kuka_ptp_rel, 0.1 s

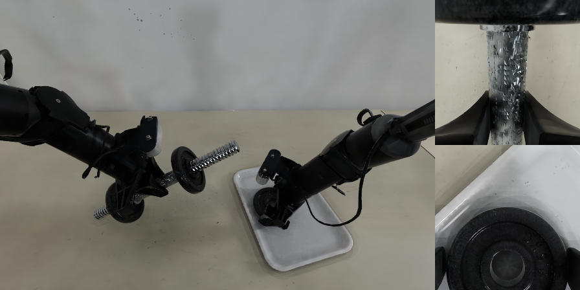R joints 18 108 -44 62 21 -100, 307 -143 18, 19 35 -92, 87 -50 -1, 100. L joints -18 93 -49 -45 40 98, 283 102 124, 13 -51 -85, -99 -13 -7, 24. Camera 16 -12 471, 74 0 -67, -1 -100 -1

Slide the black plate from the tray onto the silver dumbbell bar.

R: PTP_REL {A1 0.09, A2 -0.07, A3 -0.13, A4 -0.76, A5 -0.08, A6 0.89}
R: GRIP(60.2)
L: GRIP(0.0)
